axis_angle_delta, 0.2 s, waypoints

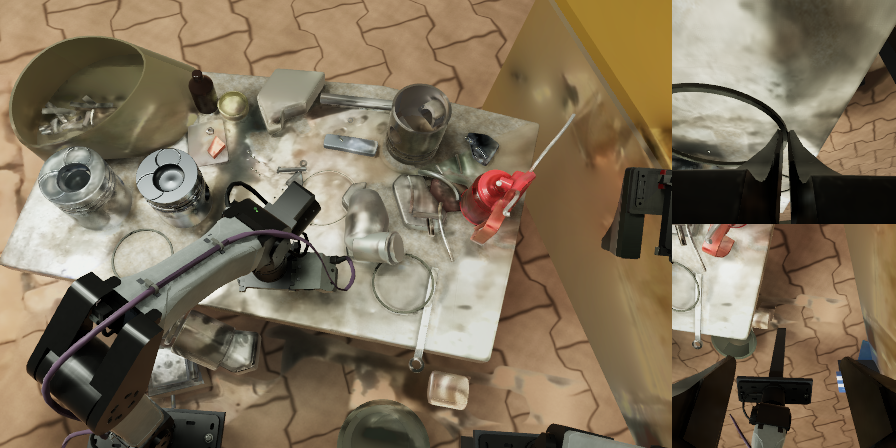R 274 -344 305, 44 3 -90, 2 -100 -3, 87. L 260 179 40, 0 1 -100, -100 0 0, 4. Camera 45 36 888, 36 1 -93, 7 -100 2

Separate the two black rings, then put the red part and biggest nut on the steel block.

right position: 0.0 0.0 0.0
left position: -0.2 0.1 0.0; rotation: 0.53 0.85 -0.02 0.6; gripper: 0.0
